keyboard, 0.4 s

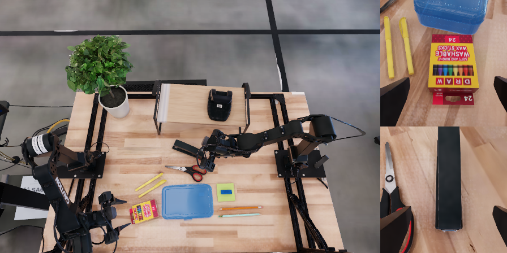R 67 974 337, -58 78 24, 37 0 93, 76. L -243 966 75, 71 67 22, 30 0 -95, 79. Camera 1051, 1 91 42, 100 -1 0

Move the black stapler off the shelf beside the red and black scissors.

R> d10 r20 s6 z4
